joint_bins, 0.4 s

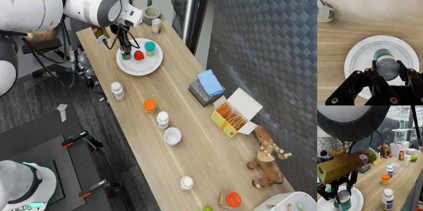R joints 18 21 18 -109 -10 130 40, 520 348 101, 1 -1 -100, 0 100 -1, 44. Camera 376 -274 813, 19 40 -90, 90 -44 0

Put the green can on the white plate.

128 128 128 128 128 128 128 13
